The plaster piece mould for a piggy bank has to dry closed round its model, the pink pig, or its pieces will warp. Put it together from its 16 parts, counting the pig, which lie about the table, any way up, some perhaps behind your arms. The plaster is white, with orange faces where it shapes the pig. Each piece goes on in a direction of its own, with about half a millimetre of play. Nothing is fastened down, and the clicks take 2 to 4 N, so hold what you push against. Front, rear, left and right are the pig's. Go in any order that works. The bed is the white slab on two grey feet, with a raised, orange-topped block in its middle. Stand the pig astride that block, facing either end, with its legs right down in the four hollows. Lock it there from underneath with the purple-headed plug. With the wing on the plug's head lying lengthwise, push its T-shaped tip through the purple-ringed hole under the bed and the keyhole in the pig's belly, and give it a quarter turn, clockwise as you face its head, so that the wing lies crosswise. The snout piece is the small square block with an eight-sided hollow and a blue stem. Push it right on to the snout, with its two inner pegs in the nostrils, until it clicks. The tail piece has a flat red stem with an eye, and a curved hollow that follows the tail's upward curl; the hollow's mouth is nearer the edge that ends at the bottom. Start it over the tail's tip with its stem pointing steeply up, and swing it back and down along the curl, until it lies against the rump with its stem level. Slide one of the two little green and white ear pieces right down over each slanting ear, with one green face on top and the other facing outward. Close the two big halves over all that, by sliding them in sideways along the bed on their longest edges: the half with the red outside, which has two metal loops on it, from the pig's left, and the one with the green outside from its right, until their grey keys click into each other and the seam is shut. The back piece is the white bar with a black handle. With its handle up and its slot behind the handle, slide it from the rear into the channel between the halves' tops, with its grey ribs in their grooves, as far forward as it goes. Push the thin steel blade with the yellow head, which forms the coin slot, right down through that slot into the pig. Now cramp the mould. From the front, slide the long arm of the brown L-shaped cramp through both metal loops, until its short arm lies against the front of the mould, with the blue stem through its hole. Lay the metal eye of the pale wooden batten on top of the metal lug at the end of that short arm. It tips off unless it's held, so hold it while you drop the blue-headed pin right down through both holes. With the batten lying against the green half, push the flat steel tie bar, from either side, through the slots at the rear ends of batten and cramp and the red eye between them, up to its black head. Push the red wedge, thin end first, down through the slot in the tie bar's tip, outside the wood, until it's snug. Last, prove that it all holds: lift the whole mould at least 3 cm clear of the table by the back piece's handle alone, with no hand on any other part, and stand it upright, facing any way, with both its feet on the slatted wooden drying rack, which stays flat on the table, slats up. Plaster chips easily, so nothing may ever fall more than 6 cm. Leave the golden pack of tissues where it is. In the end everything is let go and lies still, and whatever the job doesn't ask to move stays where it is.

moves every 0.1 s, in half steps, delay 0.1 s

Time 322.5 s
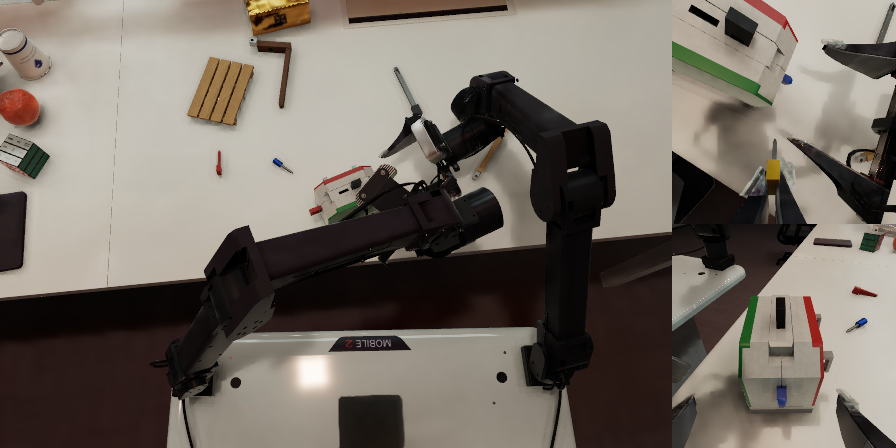C571 R526709343413531462460500592086 L529701326492587549559465572007

L468470518482466477493
L468470518482466477493
L467470515482466477493
L467468512482466477493
L468466510482464477493
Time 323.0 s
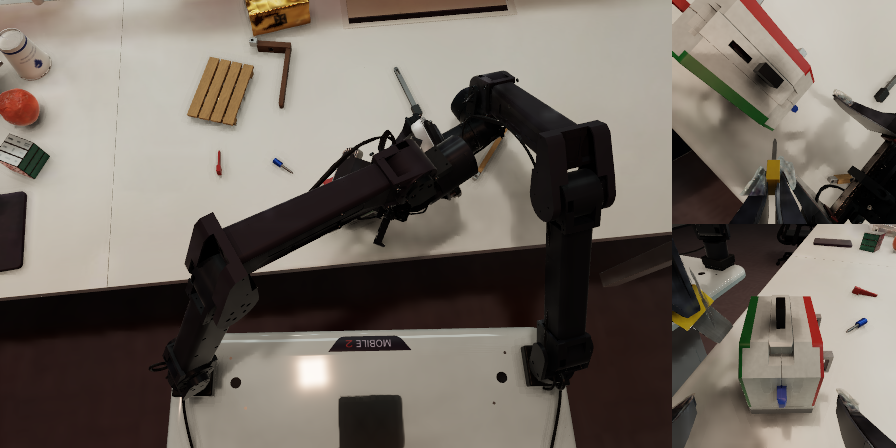C571 R526709343413531462460500592086 L522695331499594534528468591007

L469466509482464477493
L467468508480464478493
L467466508480466478493
L466466505482466477493
L467466503482464477493
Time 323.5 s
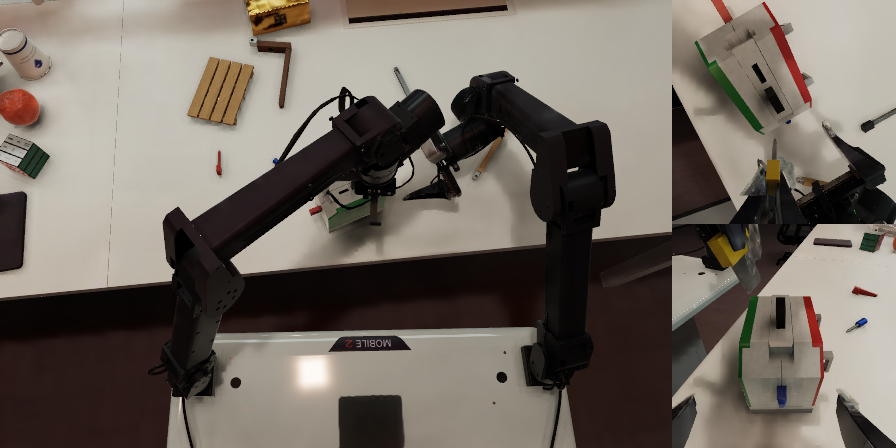C571 R526709343413531462460500592086 L515689335507597522499478598007

L470466503482464477493
L473470502482464477493
L476472508485466474493
L480472516489468472493
L479508508489474479493
